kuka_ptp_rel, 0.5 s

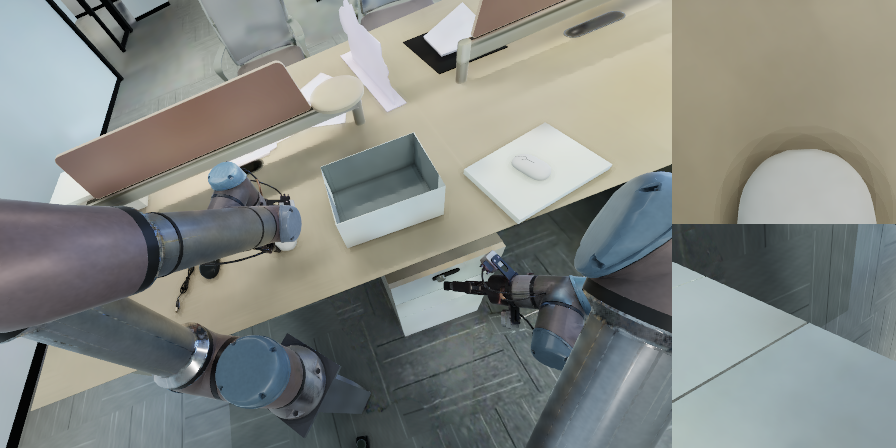R joints 90 -38 128 -171 -34 -36, 416 57 133, -7 82 -56, -48 47 75, 57. L joints 111 -85 139 -144 -90 98, 295 547 269, 1 0 -100, 97 24 0, 60. Camera 88 -1 1012, 35 45 -82, 49 -84 -25

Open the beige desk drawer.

R: PTP_REL {A1 1.65, A2 1.82, A3 -1.36, A4 -2.87, A5 0.14, A6 2.97}
R: GRIP(17.5)
L: PTP_REL {A1 -0.02, A2 -2.65, A3 -1.32, A4 4.27, A5 0.01, A6 0.19}
L: GRIP(17.9)
